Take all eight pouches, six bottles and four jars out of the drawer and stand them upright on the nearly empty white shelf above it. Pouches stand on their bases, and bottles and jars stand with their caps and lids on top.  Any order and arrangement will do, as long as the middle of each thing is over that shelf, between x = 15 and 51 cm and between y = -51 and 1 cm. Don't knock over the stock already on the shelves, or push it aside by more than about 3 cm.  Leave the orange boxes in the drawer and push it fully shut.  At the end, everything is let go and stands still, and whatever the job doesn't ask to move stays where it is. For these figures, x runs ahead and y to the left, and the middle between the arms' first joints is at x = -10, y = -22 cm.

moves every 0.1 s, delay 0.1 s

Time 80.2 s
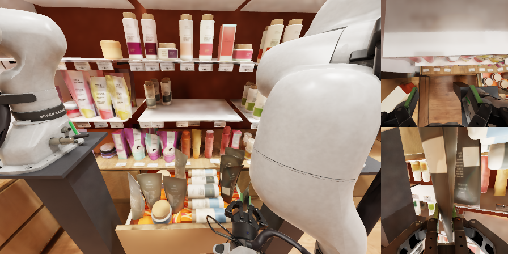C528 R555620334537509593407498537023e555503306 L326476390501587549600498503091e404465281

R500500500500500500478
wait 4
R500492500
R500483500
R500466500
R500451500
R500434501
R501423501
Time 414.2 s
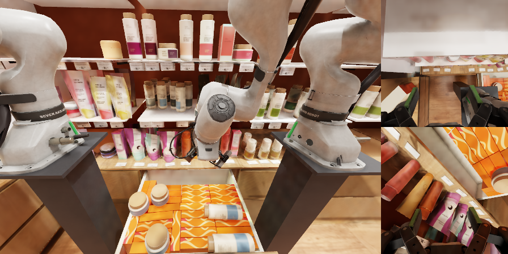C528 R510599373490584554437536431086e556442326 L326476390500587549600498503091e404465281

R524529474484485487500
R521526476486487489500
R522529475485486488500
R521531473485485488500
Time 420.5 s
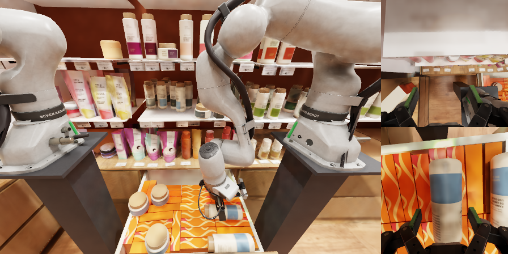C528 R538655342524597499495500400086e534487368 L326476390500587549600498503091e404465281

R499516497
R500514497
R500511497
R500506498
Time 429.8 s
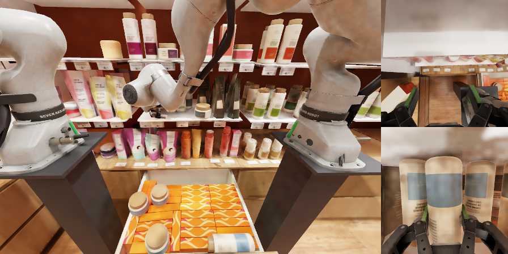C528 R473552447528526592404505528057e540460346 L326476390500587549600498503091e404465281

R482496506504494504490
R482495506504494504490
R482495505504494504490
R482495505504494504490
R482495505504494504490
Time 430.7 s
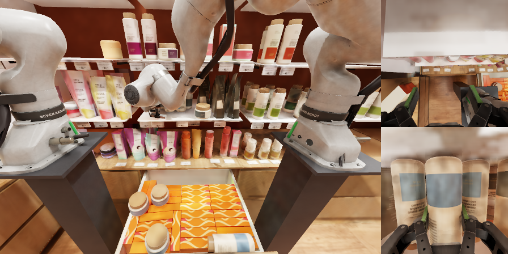C528 R470552449523525594403501524057e540460347 L326476390500587549600498503091e404465281

R494498500
R496498500
R496498499
R497498499
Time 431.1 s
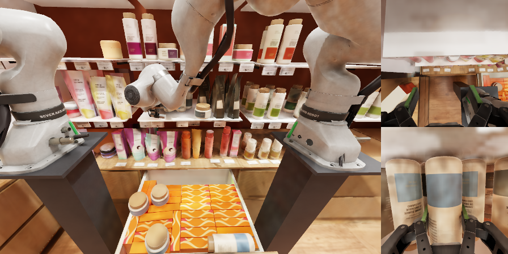C528 R470552449523525594403500523057e539460347 L326476390500587549600498503091e404465281

R498498499
hold
hold
hold
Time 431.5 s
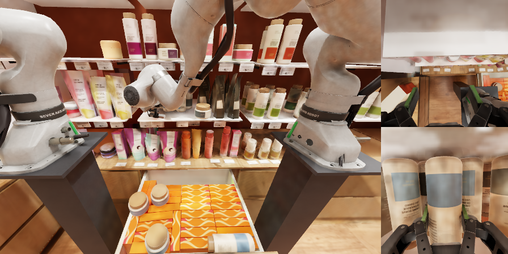C528 R469551449522524595403500523057e539461347 L326476390500587549600498503091e404465281

R502500500
R502500500
R502500499
R502500499
R502500499
R502500499
R502500499
R502500499
R502505498
R501510496
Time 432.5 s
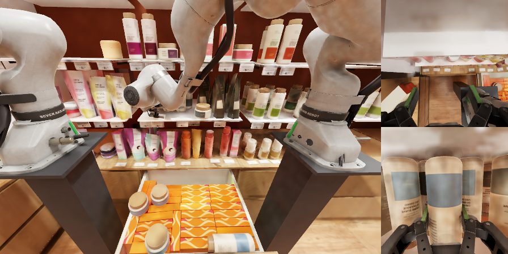C528 R469551449522524595403500523057e539461347 L326476390500587549600498503091e404465281

R501510496
R500509497
R499506497500500501514
R498505498499500501514
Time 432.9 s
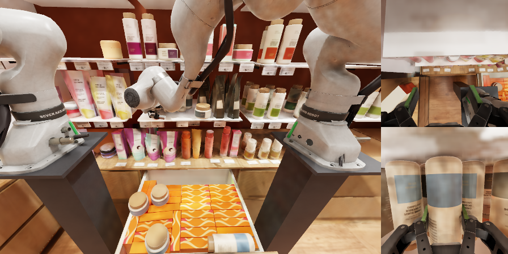C528 R469552448522523595403501523057e539462346 L326476390500587549600498503091e404465281

R498505498499500501514
R499505498499500501511
R500506498
R501506499
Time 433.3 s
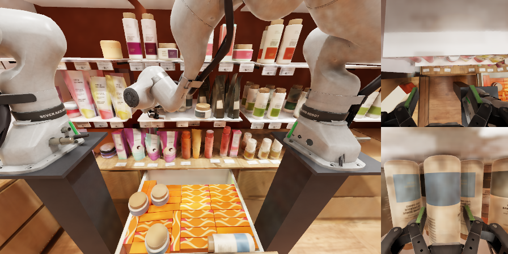C528 R469552448522523595403501523071e539462346 L326476390500587549600498503091e404465281

R501506499
R501505499
R500504500
R500502501
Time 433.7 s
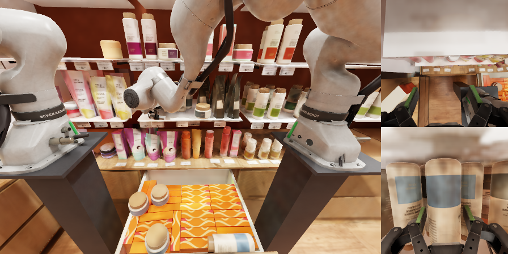C528 R469553448522523595403501523071e539462346 L326476390500587549600498503091e404465281

hold
R496496487
R493492473
R492489469
R493487460
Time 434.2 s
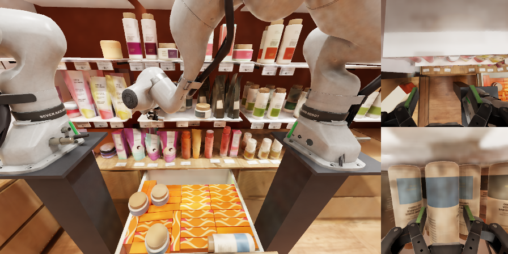C528 R467553444522524595403500522071e539462345 L326476390500587549600498503091e404465281

R494487455
R494488452
R494489450
R493490450
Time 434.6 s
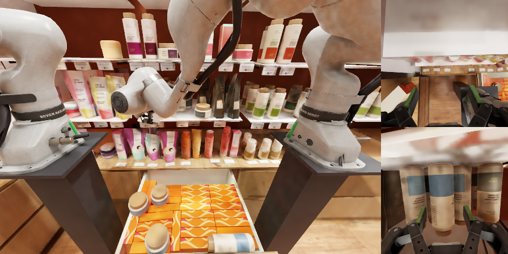C528 R464552431522524595403499522071e540463340 L326476390500587549600498503091e404465281

R493490451
R495491462
R496493463499500498515
R497495461499499498515
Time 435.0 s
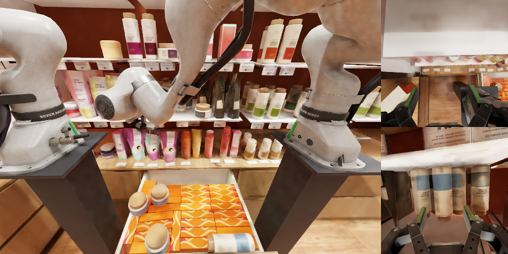C528 R461552417521524595403498522071e541463335 L326476390500587549600498503091e404465281

R497497456498499497515
R499496465499499497500
R507501467496496496500
R516507470494493494500
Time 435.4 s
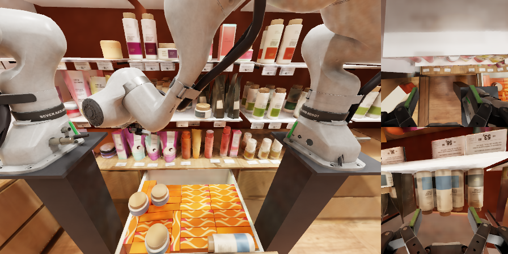C528 R460553406520526594402499521086e543463332 L326476390500587549600498503091e404465281

R522511471492491493500
R532515472489488492500
R538515474487486492500
R541512478486485492500
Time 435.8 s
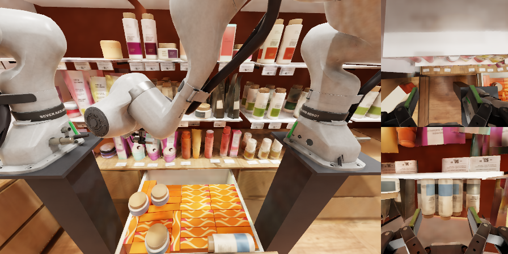C528 R465560398514533594401506513086e545459329 L326476390500587549600498503091e404465281

R543512479486484492500
R545513479486484493500
R544513479486484493500
R545514478486484494500
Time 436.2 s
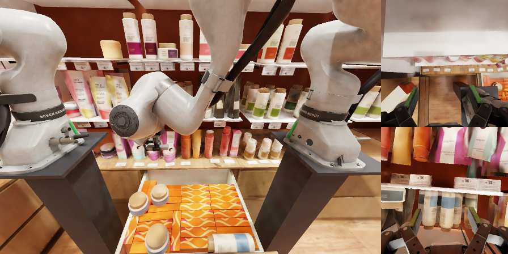C528 R474568392505544590401514498086e550449328 L326476390500587549600498503091e404465281

R545515476486484494500
R544514476487484495500
R544515475487484494500
R544516473486484494500
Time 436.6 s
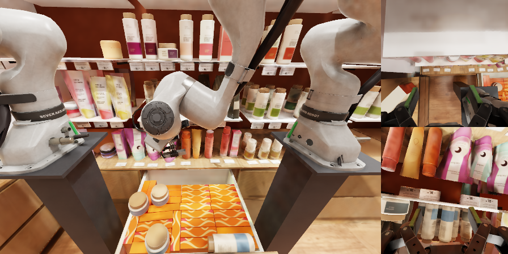C528 R484575386496555584403519483086e554442330 L326476390500587549600498503091e404465281

R542516473486484494500
R541516472486484495500
R541517470486484495500
R540516470487485494500
